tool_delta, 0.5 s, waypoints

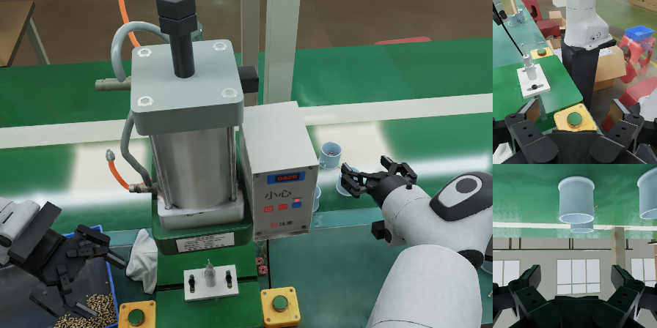R 258 718 641, -24 31 92, -97 -1 -25, 85. L -232 686 334, 80 53 -27, -32 0 -95, 85. Camera 844, 0 75 67, 100 0 0

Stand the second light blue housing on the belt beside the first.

R500496500500500500499 L500500500500500500501
